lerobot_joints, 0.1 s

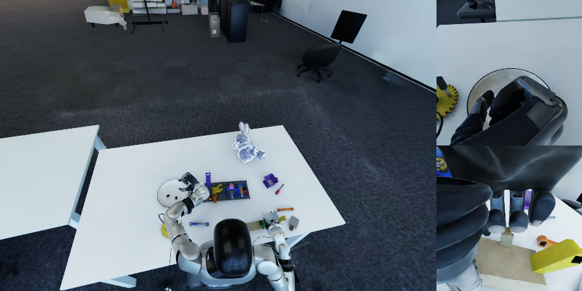R joints 29 -30 -26 -46 -63 -18 52, 190 -238 26, 2 -11 -99, -99 -17 0, 48, tips 3 -67 137, 3 -128 134, 13 -77 86, 27 -80 86, 39 -82 70. L joints -68 40 -80 14 86 20 -84, 378 225 117, -10 90 -41, 99 10 -2, 44, tips 6 65 137, 2 122 135, 10 78 86, 25 81 82, 38 84 71. Camera -129 50 1011, 66 -4 -75, -4 -100 2
{"right_j1.pos": 29.2, "right_j2.pos": -30.4, "right_j3.pos": -25.8, "right_j4.pos": -46.3, "right_j5.pos": -63.1, "right_j6.pos": -18.0, "right_j7.pos": 51.9, "right_grip.pos": 55, "right_thumb_x.pos": 2.7, "right_thumb_y.pos": -66.9, "right_thumb_z.pos": 137.5, "right_index_x.pos": 3.1, "right_index_y.pos": -128.5, "right_index_z.pos": 134.4, "right_middle_x.pos": 12.9, "right_middle_y.pos": -76.6, "right_middle_z.pos": 86.4, "right_ring_x.pos": 27.5, "right_ring_y.pos": -79.5, "right_ring_z.pos": 86.2, "right_little_x.pos": 39.4, "right_little_y.pos": -82.3, "right_little_z.pos": 70.1, "left_j1.pos": -67.6, "left_j2.pos": 40.0, "left_j3.pos": -79.5, "left_j4.pos": 14.0, "left_j5.pos": 85.6, "left_j6.pos": 20.3, "left_j7.pos": -84.3, "left_grip.pos": 53, "left_thumb_x.pos": 5.8, "left_thumb_y.pos": 65.0, "left_thumb_z.pos": 136.6, "left_index_x.pos": 1.9, "left_index_y.pos": 121.7, "left_index_z.pos": 134.5, "left_middle_x.pos": 10.3, "left_middle_y.pos": 78.0, "left_middle_z.pos": 85.5, "left_ring_x.pos": 24.6, "left_ring_y.pos": 80.7, "left_ring_z.pos": 81.6, "left_little_x.pos": 38.2, "left_little_y.pos": 84.0, "left_little_z.pos": 70.8}

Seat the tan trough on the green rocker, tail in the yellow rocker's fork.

{"right_j1.pos": 29.7, "right_j2.pos": -29.4, "right_j3.pos": -24.7, "right_j4.pos": -44.3, "right_j5.pos": -65.3, "right_j6.pos": -18.9, "right_j7.pos": 49.5, "right_grip.pos": 59, "right_thumb_x.pos": 2.7, "right_thumb_y.pos": -67.0, "right_thumb_z.pos": 137.4, "right_index_x.pos": 3.1, "right_index_y.pos": -128.2, "right_index_z.pos": 134.4, "right_middle_x.pos": 12.9, "right_middle_y.pos": -76.6, "right_middle_z.pos": 86.3, "right_ring_x.pos": 27.5, "right_ring_y.pos": -79.5, "right_ring_z.pos": 86.3, "right_little_x.pos": 39.4, "right_little_y.pos": -82.3, "right_little_z.pos": 70.1, "left_j1.pos": -67.6, "left_j2.pos": 40.0, "left_j3.pos": -79.5, "left_j4.pos": 14.0, "left_j5.pos": 85.6, "left_j6.pos": 20.3, "left_j7.pos": -84.3, "left_grip.pos": 55, "left_thumb_x.pos": 6.0, "left_thumb_y.pos": 65.6, "left_thumb_z.pos": 136.5, "left_index_x.pos": 2.1, "left_index_y.pos": 121.2, "left_index_z.pos": 134.5, "left_middle_x.pos": 10.2, "left_middle_y.pos": 78.0, "left_middle_z.pos": 85.4, "left_ring_x.pos": 24.6, "left_ring_y.pos": 80.7, "left_ring_z.pos": 81.6, "left_little_x.pos": 38.2, "left_little_y.pos": 84.0, "left_little_z.pos": 70.8}
